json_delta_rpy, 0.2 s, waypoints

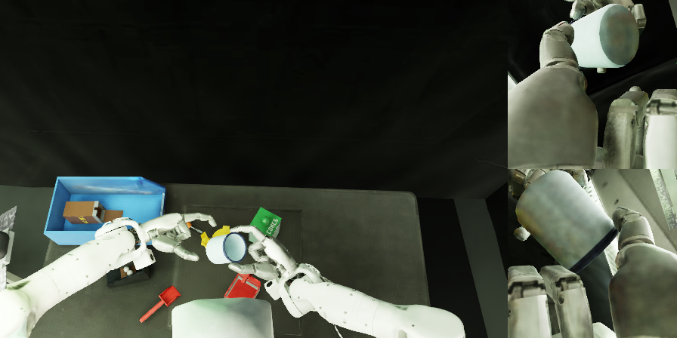R 389 3 268, -2 100 8, -100 -2 -1, 72, tips -63 -53 199, -64 -141 198, -28 -80 96, -7 -84 89, 10 -90 78. L 414 88 248, -41 -89 -22, 90 -35 -26, 93, tips -57 43 197, -58 151 197, -26 77 97, -6 78 93, 13 85 83. Camera 68 -38 1311, 47 0 -88, 1 -100 1

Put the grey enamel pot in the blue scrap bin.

{"right": {"position": {"x": -8.4, "y": 21.1, "z": 1.9}, "rotation": {"roll": 5.4, "pitch": 0.2, "yaw": 0.4}, "grip": 0.58, "thumb": {"thumb_x": -0.2, "thumb_y": 0.4, "thumb_z": 0.0}, "index": {"index_x": 0.2, "index_y": 0.3, "index_z": 0.0}}, "left": {"position": {"x": -8.6, "y": 13.7, "z": 4.9}, "rotation": {"roll": -2.6, "pitch": 1.3, "yaw": -3.0}, "grip": 0.96, "thumb": {"thumb_x": 0.0, "thumb_y": 0.1, "thumb_z": 0.0}, "index": {"index_x": 0.1, "index_y": -0.1, "index_z": 0.0}, "ring": {"ring_x": 0.0, "ring_y": 0.1, "ring_z": -0.1}}}
